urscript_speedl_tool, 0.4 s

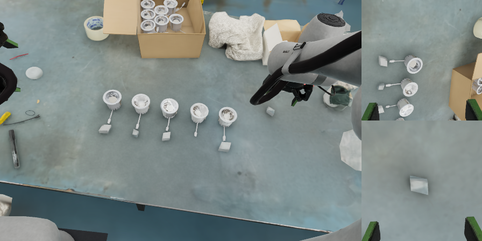R 405 751 523, 1 100 -2, 94 -2 -35, 86. L -330 461 377, 4 89 46, -10 -46 88, 85. Camera 848, 6 87 49, 100 -7 0

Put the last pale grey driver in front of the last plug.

speedl(in_tool([-0.001, 0.000, -0.003, 0.00, 0.00, 0.01]), a=5) # right
rq_move(0) # right
speedl(in_tool([0.000, 0.000, 0.000, 0.00, 0.00, 0.00]), a=5) # left
rq_move(0) # left
